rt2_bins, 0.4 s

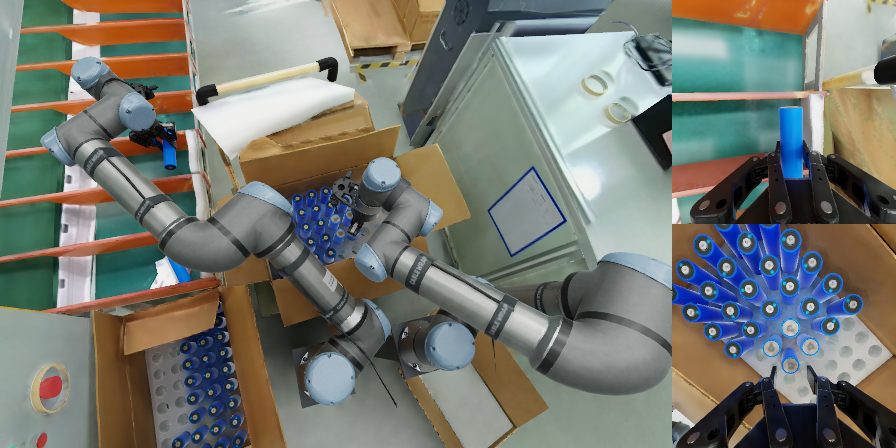R 387 -16 189, -1 1 -100, 76 -65 -1, 50. L 764 508 166, -1 -20 -98, 0 -98 20, 35. Camera 96 220 1083, 32 -18 -93, -23 -97 11

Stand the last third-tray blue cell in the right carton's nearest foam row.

0 142 140 154 139 139 129 110 128 128 128 128 128 128 255
